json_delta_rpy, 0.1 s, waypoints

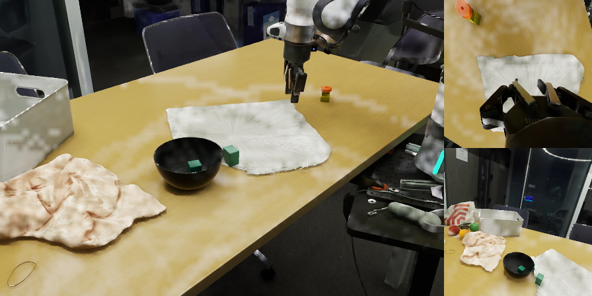R 429 48 103, 3 -1 -100, -55 84 -2, 56. Camera 122 1175 606, 37 -78 -51, -90 -43 0

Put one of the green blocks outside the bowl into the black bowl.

{"arm": {"position": {"x": 27.0, "y": 80.2, "z": -3.1}, "rotation": {"roll": 0.5, "pitch": 1.3, "yaw": 3.6}}}
